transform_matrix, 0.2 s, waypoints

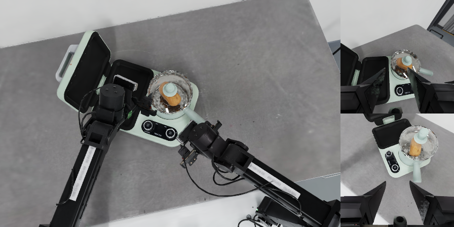R 282 -83 187, 43 30 -85, 58 -81 1, 61. L 445 37 250, 57 -52 -64, -60 -79 11, 54. Camera 123 12 1120, 26 -5 -96, -20 -98 0
right matrix: 0.689 0.584 0.429 0.282 0.503 -0.812 0.297 -0.083 0.522 0.011 -0.853 0.187; gripper: 0.061
left matrix: 0.563 -0.599 0.569 0.445 -0.321 -0.793 -0.518 0.037 0.761 0.109 -0.639 0.250; gripper: 0.054

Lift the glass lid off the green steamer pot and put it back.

right matrix: 0.689 0.584 0.428 0.282 0.503 -0.812 0.298 -0.084 0.522 0.010 -0.853 0.187; gripper: 0.062
left matrix: 0.515 -0.609 0.603 0.440 -0.396 -0.793 -0.462 -0.039 0.760 -0.001 -0.650 0.228; gripper: 0.055
